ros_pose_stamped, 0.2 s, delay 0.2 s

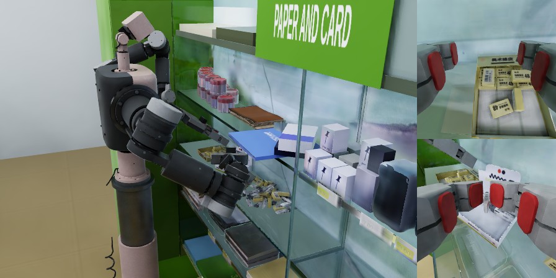R 479 95 81, 48 81 -34, 86 -50 1, 12. L 529 346 79, 82 8 -57, 1 -99 -11, 106. Camera -225 -1331 744, 35 87 -34, 93 -38 0
right_pose: {position: {x: 0.4786, y: 0.0945, z: 0.0812}, orientation: {x: -0.708, y: -0.409, z: -0.501, w: 0.285}}
right_gripper: {position: 0.0116}
left_pose: {position: {x: 0.5288, y: 0.3457, z: 0.0790}, orientation: {x: -0.886, y: 0.020, z: -0.461, w: 0.053}}
left_gripper: {position: 0.1060}

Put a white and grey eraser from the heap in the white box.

right_pose: {position: {x: 0.4791, y: 0.0962, z: 0.0806}, orientation: {x: -0.709, y: -0.408, z: -0.500, w: 0.283}}
right_gripper: {position: 0.0114}
left_pose: {position: {x: 0.5268, y: 0.3449, z: 0.0761}, orientation: {x: -0.887, y: 0.022, z: -0.458, w: 0.053}}
left_gripper: {position: 0.1054}
